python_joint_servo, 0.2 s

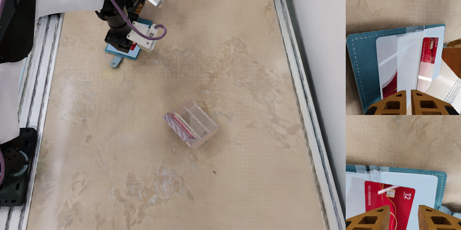R joints 52 123 91 -45 -5 73, 268 65 35, 7 23 -97, -35 -91 -24, 25. L joints -7 109 62 -51 42 13, 273 160 38, -19 -65 -74, -23 -70 67, 0. Camera 382 -537 753, 2 44 -90, 100 -3 1
right.servo_j([0.913, 2.140, 1.580, -0.781, -0.088, 1.280])
right.gripper.move(0.025)
left.servo_j([-0.117, 1.907, 1.081, -0.890, 0.734, 0.229])
left.gripper.move(0.000)

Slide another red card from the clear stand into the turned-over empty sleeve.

left.servo_j([-0.114, 1.967, 1.060, -0.827, 0.727, 0.229])
